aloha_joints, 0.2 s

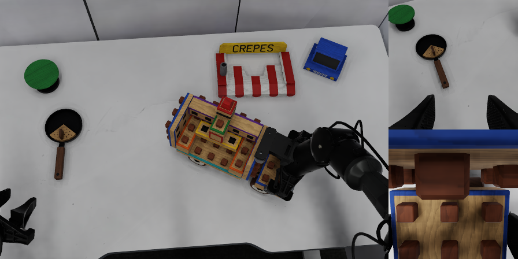R joints 9 93 -50 17 43 -64, 291 -212 89, 13 24 -96, 87 -49 0, 95. L joints 38 46 -28 -51 58 82, 224 296 207, 70 -27 -66, -37 -93 0, 46. Camera 24 -13 940, 40 -2 -92, -6 -100 0
[0.668, 0.804, -0.490, -0.896, 1.015, 1.431, 0.46, 0.152, 1.617, -0.869, 0.298, 0.750, -1.119, 0.96]

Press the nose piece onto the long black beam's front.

[0.677, 0.819, -0.492, -0.898, 1.020, 1.441, 0.46, 0.057, 1.568, -0.809, 0.302, 0.772, -1.223, 0.55]
